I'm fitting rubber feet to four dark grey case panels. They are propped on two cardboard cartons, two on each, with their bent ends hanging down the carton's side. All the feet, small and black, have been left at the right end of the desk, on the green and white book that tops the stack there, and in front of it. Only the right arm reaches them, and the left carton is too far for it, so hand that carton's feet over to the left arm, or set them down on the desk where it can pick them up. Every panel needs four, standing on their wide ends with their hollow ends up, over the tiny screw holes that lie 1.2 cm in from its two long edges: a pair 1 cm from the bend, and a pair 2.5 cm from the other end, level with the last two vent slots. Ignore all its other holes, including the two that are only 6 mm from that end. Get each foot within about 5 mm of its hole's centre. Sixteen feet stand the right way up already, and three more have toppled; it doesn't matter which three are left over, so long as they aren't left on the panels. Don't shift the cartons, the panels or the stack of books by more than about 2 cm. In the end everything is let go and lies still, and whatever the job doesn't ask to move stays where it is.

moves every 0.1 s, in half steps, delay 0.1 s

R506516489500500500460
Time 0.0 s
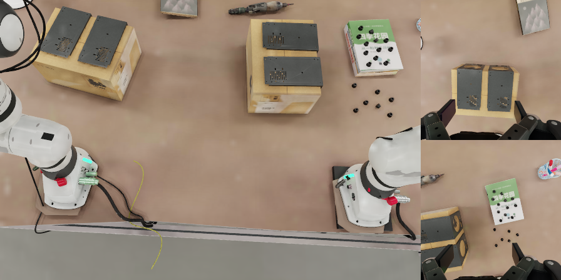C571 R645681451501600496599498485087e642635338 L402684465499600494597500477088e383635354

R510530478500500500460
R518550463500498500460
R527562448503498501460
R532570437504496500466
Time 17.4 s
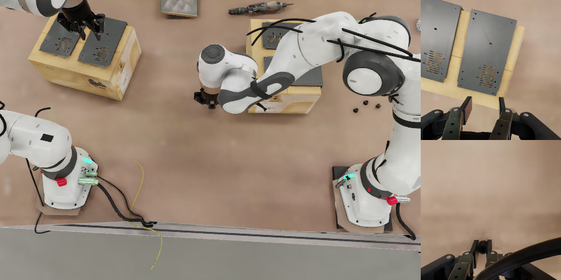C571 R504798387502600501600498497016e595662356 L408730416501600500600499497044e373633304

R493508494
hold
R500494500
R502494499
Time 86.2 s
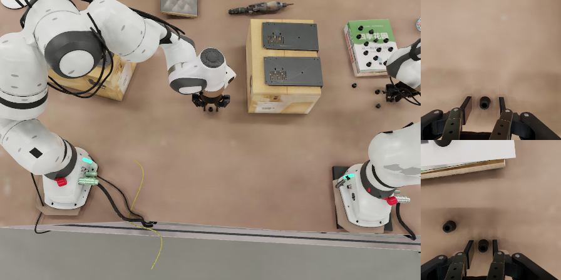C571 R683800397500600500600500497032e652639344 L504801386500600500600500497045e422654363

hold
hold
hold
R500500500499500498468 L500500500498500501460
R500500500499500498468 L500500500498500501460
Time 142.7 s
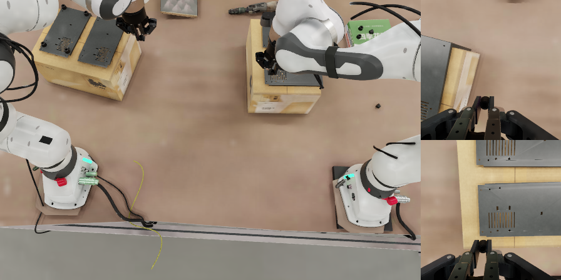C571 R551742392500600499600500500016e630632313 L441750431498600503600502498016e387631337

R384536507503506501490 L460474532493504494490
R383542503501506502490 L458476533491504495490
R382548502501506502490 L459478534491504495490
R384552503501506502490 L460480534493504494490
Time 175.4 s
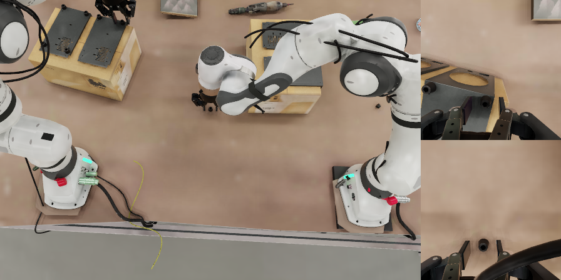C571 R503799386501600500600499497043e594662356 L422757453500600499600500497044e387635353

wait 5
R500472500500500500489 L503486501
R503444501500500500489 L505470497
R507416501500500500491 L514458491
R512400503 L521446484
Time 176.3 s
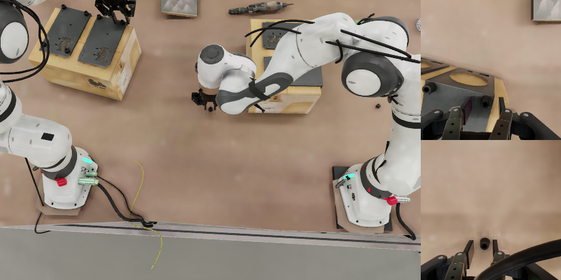C571 R503796386501600501600499497032e595661355 L422757453500600499600500497044e386635353

R519400502 L528444478
R528402507 L535450471
R535408508 L540460466
R535414510 L541468464
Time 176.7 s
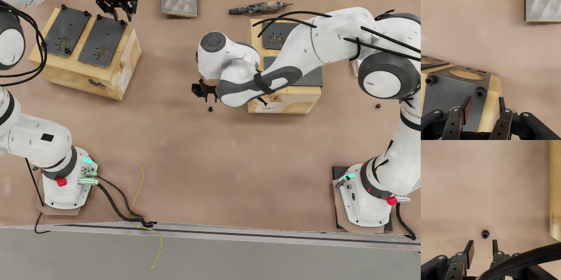C571 R504781387501600502600499496032e601653351 L426750451500600500600500497044e386634349

R543416511 L541476461
R546418514 L542482457
R549422515 L541486455
R555426519 L542490452
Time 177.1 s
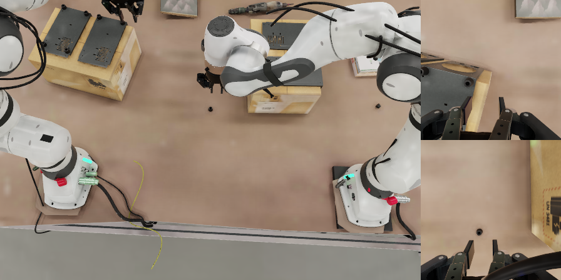C571 R509768390501600501600499496032e607647346 L432748447500600500600500497044e387633346

R560428521 L541492450
R563434522 L539492451
R568440524 L539496451
R573444524 L541498450
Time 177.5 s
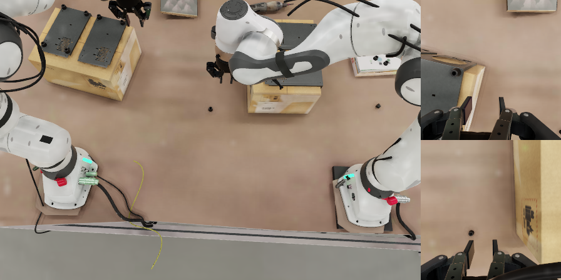C571 R518758394501600501600499496032e613642341 L438747442499600500600501496044e388633344

R573448524 L540500453
R577454524 L542502452
R581458527 L543504454
R580462525 L542504457
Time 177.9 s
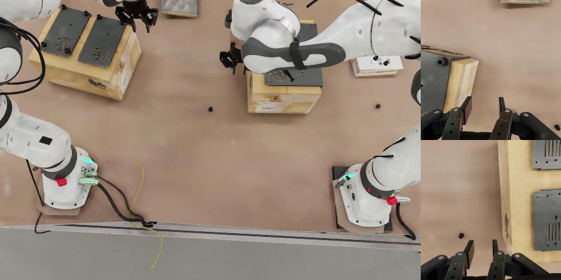C571 R528750399501600501600499496032e619638335 L444748437498600499600502496044e388632343

R583468528 L542508457
R587472526 L544510458
R584476525 L543512460
R586480524 L543514460
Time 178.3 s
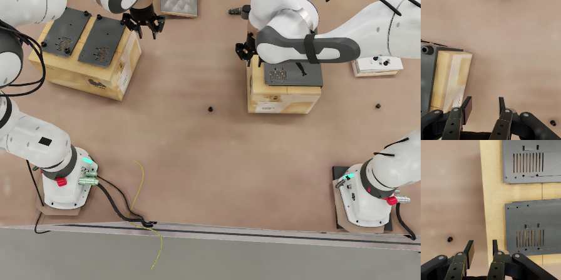C571 R541746403502600501600498496032e624635329 L449750431498600499600502496044e389632342

R588482523 L544516462
R585484522 L542516463
R587488522 L545520464
R590492523 L545522464
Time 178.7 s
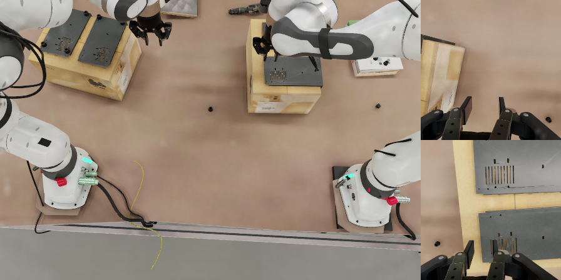C571 R554744407502600500600498496032e628633324 L454753426498600499600502496044e390632341

R584494521 L544524466
R587496522 L545526468
R587498522500496504500 L547528467
R583500521500496504500 L546530470
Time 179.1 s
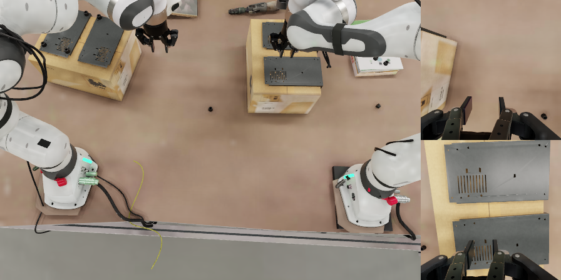C571 R568744411502600500600498496032e631632320 L460755421498600500600502497044e392633341

R583502521500496504500 L548530469
R583504523501496506500 L546530470
R579506523501496506500 L545530473
R582508526503496505500 L545530473
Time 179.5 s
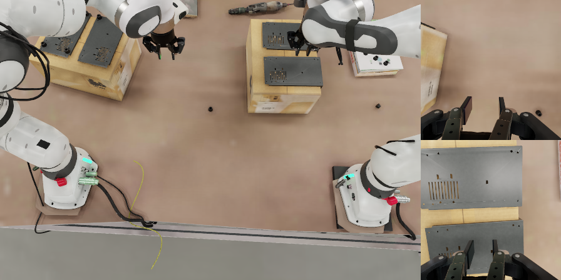C571 R582745413503600499600497496032e634632317 L465759416499600499600501497044e393633342

R581510529503498505500 L545530473
R577512528505498506500 L543528474
R580514529505496506500 L544528471
R582516530504496505500 L546528470
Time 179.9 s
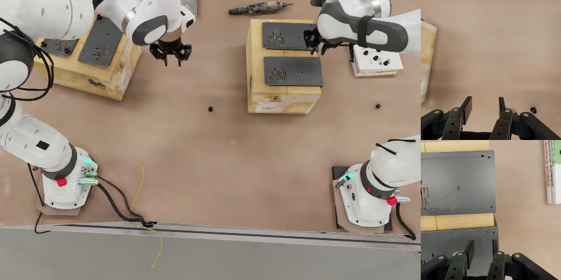C571 R595746415502600498600498496032e636631315 L471763412499600499600501497044e396634344

R580514529504496505500 L545528473
R583516532504496505500 L545528473
R586516533506496504500 L547530472
R585516531505496502500 L546528475
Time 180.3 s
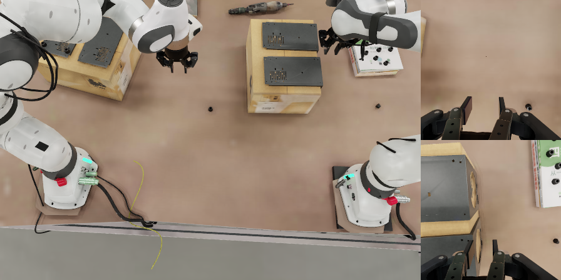C571 R608749417501600497600499495032e637631315 L476766407499600499600501497044e398635345

R588518532505496502500 L547528474
R590520533506496499500 L550528475
R588520534506496499500 L551526477
R589524536506494499500 L553526476
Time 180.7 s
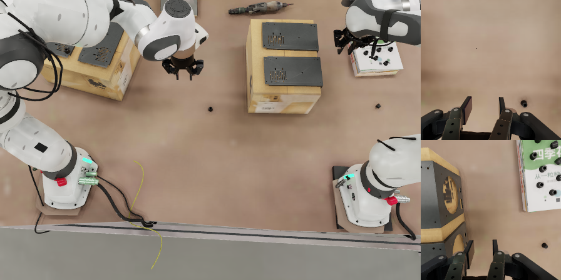C571 R621752419500600498600500495032e639631315 L480770402499600499600501497044e400636347

R592526537504494500500 L555528477
R590528538504494500500 L554526478
R593532539 L554528478
R594536541 L555530477
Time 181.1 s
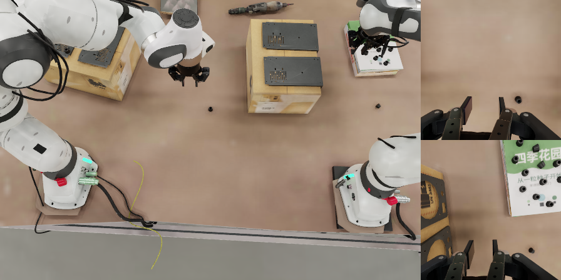C571 R634754421499600498600500495032e641631317 L485774397499600500600501497044e403638349

R591536540 L554530479
R594538541 L554532479
R596538542 L554534479
R593536545 L553534480
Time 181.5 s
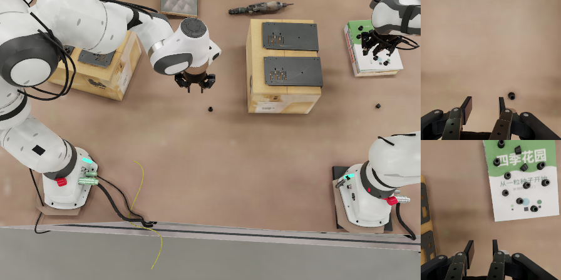C571 R647758422499600499600501495032e642632321 L490778393499600500600501497044e407640351

R596540546 L553536480
R598542550 L553538480
R595544549 L550538484
R592552548 L547542487
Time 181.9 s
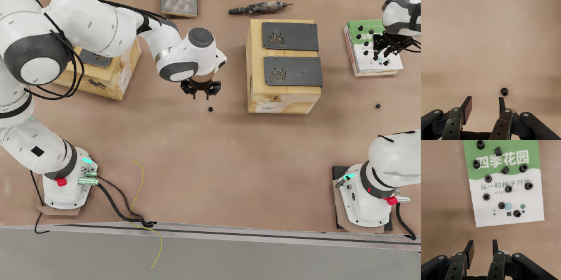C571 R659763424499600499600501495032e644632326 L495782389499600499600501496044e411642353

R585556547 L542544491
R576556544 L540542495
R564550543 L534536497
R550546541 L529532502
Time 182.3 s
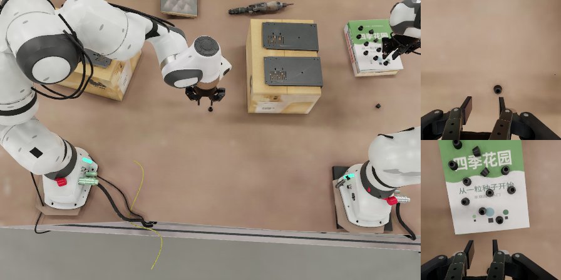C571 R670769425500600499600500496032e646634333 L499788385499600499600501496044e415645355

R538542540 L527526505
R530538537 L523522507
R525534535 L521518508
R524532533 L521516508
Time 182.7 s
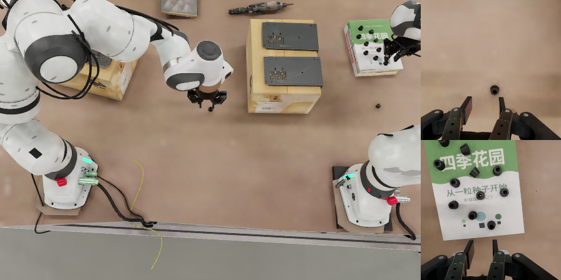C571 R674774426500600498600500496032e647636338 L500791385499600499600501496044e417647357

R524526533 L521514508
R521526532 L519514509
R521528532 L519514509
R519526531 L518514510
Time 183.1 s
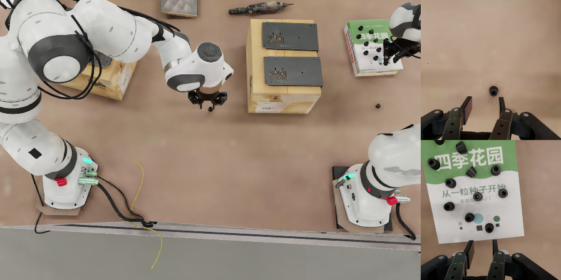C571 R674777427500600498600500496032e648637341 L501793384499600499600501497044e418648357

R519522531 L518512510
R518516529 L517508508
R518512529 L517506508
R518510529 L517504508
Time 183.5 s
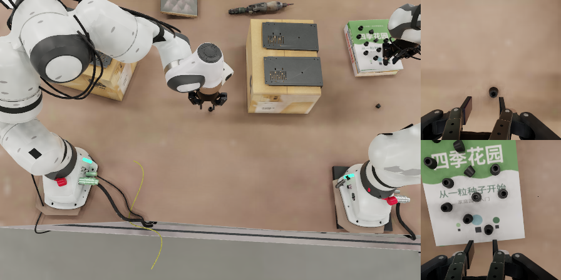C571 R675779427500600498600500496032e648637342 L501794385499600499600501497044e419649358

R516510530 L514504507
R514510525 L511504506
R510510517 L506504504
R504506509
